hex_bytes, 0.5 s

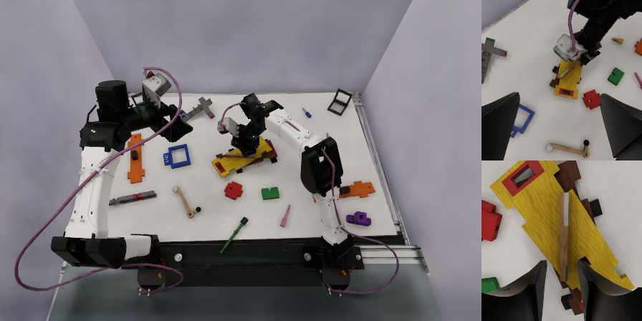R 7 867 567, -50 86 1, 2 0 100, 37. L -182 601 502, 70 37 61, 68 -10 -73, 94. Camera 961, -1 86 51, 100 1 0

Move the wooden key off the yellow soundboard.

7DA7F88CA8237FB7E49D2800800800800800800011
